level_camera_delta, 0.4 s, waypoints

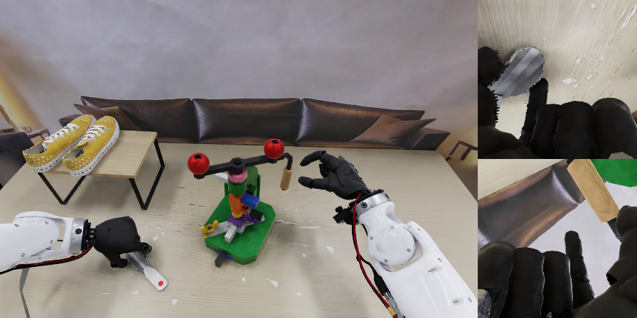R 160 471 444, -95 17 25, -25 0 -97, 41, tips -51 -118 198, -29 -167 200, -42 -128 96, -29 -131 86, -8 -124 83. L -291 673 332, 15 97 -19, 79 0 61, 39, tips -22 125 203, -14 171 189, -28 134 93, -16 135 89, 2 128 78. Camera 686, -1 69 73, 100 1 0

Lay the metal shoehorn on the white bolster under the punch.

R500500500500500500502t501499500i501501500r500500500 L499489497500472500461i500501500m500500500r500500500
